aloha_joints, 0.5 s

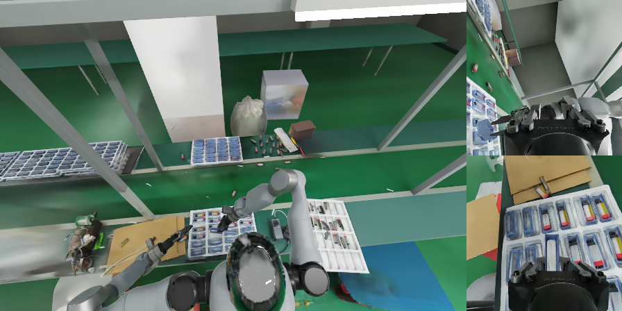R joints -137 -91 65 102 111 -3 -10, 333 137 92, -8 55 -83, 98 -12 -18, 26. L joints 141 -10 -47 -96 -118 14 75, 318 280 240, 53 -84 13, -24 0 97, 37. Camera -65 42 1298, 64 -4 -77, -9 -100 -3
[2.458, -0.168, -0.820, -1.673, -2.060, 0.252, 1.301, 0.36, -2.388, -1.583, 1.129, 1.777, 1.940, -0.048, -0.169, 0.25]

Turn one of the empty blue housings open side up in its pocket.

[2.412, -0.194, -0.799, -1.674, -2.039, 0.275, 1.288, 0.37, -2.488, -1.594, 1.272, 1.730, 1.773, -0.280, -0.050, 0.19]
